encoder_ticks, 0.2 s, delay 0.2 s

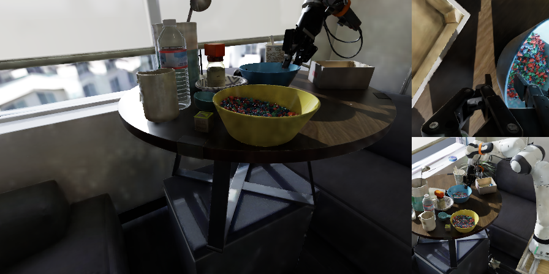R joints 3 18 -25 -100 34 107 -23, 612 -101 58, 6 45 -89, 17 88 45, 37. Camera 232 497 177, 72 -50 -48, -59 -81 -4
2085,2251,1761,910,2439,3262,1789,37

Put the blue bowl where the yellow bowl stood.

2095,2244,1757,896,2438,3289,1791,0
